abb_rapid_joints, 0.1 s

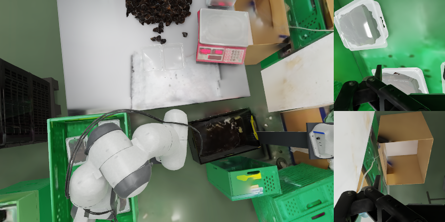R joints 3 -63 9 -161 4 126 7, 346 -446 395, 46 0 -89, 1 100 1, 88. L joints 85 25 43 -131 -53 113 86, -173 906 62, 59 6 -81, -80 20 -56, 87. Camera 37 617 1165, 10 -9 -99, -1 -100 9
T_ROB_R: MoveAbsJ [2.7,-63.2,9.0,-160.7,4.0,125.5,6.7], vmax, fine, tool0;
T_ROB_R: g_MoveTo 87.6;
T_ROB_L: MoveAbsJ [85.2,25.3,42.9,-131.2,-52.5,112.6,85.7], vmax, fine, tool0;
T_ROB_L: g_MoveTo 87.0;

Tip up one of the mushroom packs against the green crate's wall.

T_ROB_L: MoveAbsJ [84.5,24.6,43.0,-132.3,-52.6,113.1,85.0], vmax, fine, tool0;
T_ROB_L: g_MoveTo 87.3;
